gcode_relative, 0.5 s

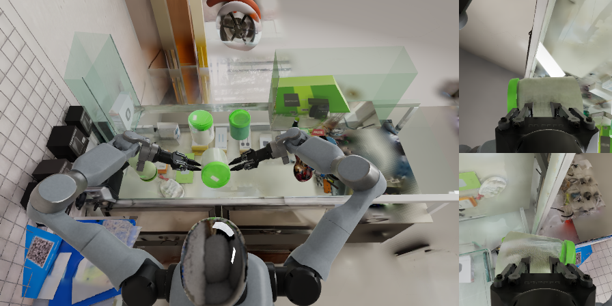R 478 -29 152, -19 91 -36, -96 -10 25, 31. L 467 108 172, -7 -88 -48, 91 14 -39, 30. Camera -126 -41 1196, 54 2 -84, -1 -100 -2

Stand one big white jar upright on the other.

T1 G91 G1 X2.6 Y3.6 Z20.0 A6.5 B8.3 C-2.6 S29.9
T2 G91 G1 X5.3 Y5.6 Z18.8 A-8.6 B6.2 C3.6 S29.9
